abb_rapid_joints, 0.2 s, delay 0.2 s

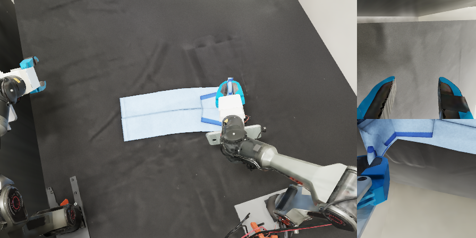R joints 32 82 -39 -67 43 49, 378 -201 94, 75 -10 -65, -4 98 -19, 12. L joints 83 86 -65 0 39 46, 440 402 141, 58 12 -81, 80 14 59, 56. Camera -23 -18 952, 33 -1 -94, -6 -100 -1
T_ROB_R: MoveAbsJ [31.6,81.7,-39.2,-67.0,43.5,48.7], vmax, fine, tool0;
T_ROB_R: g_MoveTo 12.1;
T_ROB_L: MoveAbsJ [83.5,85.5,-65.2,0.2,38.9,46.3], vmax, fine, tool0;
T_ROB_L: g_MoveTo 56.5;

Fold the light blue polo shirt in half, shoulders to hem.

T_ROB_R: MoveAbsJ [33.1,79.7,-38.8,-69.1,41.7,47.4], vmax, fine, tool0;
T_ROB_R: g_MoveTo 6.0;
T_ROB_L: g_MoveTo 57.4;
